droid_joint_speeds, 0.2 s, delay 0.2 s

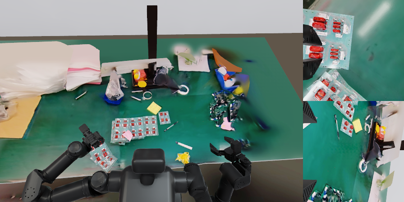R joints 25 -21 -75 -153 1 73 96, 269 -450 275, 76 31 -58, 38 -92 0, 108. L joints 90 72 94 -148 170 6 87, 277 356 193, 10 8 -99, 68 -74 1, 27. Camera -97 -28 1357, 53 1 -85, 0 -100 -1

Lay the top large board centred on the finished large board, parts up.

[0.00, 0.00, 0.00, 0.00, 0.00, 0.00, 0.00, 0.00, 0.01, -0.16, 0.00, -0.10, -0.02, 0.01, -0.01, 0.91]
